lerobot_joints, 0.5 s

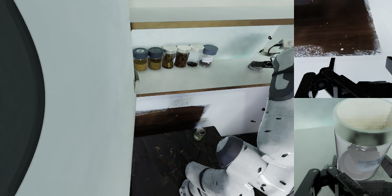R joints -38 -13 -8 -92 40 123 128, 505 -665 739, 86 -7 -51, -8 -100 0, 76. L joints 0 -62 11 -161 6 127 2, 352 364 395, 47 -2 -88, -2 100 -3, 88. Camera -86 32 1091, 69 -3 -72, -4 -100 0
{"right_j1.pos": -37.8, "right_j2.pos": -13.2, "right_j3.pos": -7.6, "right_j4.pos": -92.3, "right_j5.pos": 40.4, "right_j6.pos": 122.5, "right_j7.pos": 127.8, "right_grip.pos": 87, "left_j1.pos": -0.3, "left_j2.pos": -62.4, "left_j3.pos": 11.4, "left_j4.pos": -160.8, "left_j5.pos": 6.0, "left_j6.pos": 127.1, "left_j7.pos": 1.8, "left_grip.pos": 100}

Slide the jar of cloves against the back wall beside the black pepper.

{"right_j1.pos": -32.0, "right_j2.pos": -11.3, "right_j3.pos": -8.4, "right_j4.pos": -88.5, "right_j5.pos": 49.7, "right_j6.pos": 109.3, "right_j7.pos": 116.1, "right_grip.pos": 63, "left_j1.pos": -0.3, "left_j2.pos": -62.4, "left_j3.pos": 11.4, "left_j4.pos": -160.8, "left_j5.pos": 6.0, "left_j6.pos": 127.1, "left_j7.pos": 1.8, "left_grip.pos": 100}
